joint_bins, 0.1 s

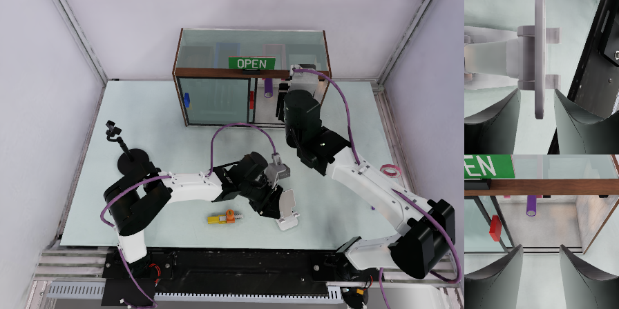R joints 38 78 69 -5 40 9, 384 -131 324, 98 -3 -18, -3 -100 0, 36. L joints -57 105 58 1 30 -17, 155 -103 63, -8 -78 -62, -77 -35 54, 34. Camera -169 6 955, 51 2 -86, 2 -100 -2

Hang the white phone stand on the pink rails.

128 128 128 128 128 128 105 128 128 128 128 128 128 86
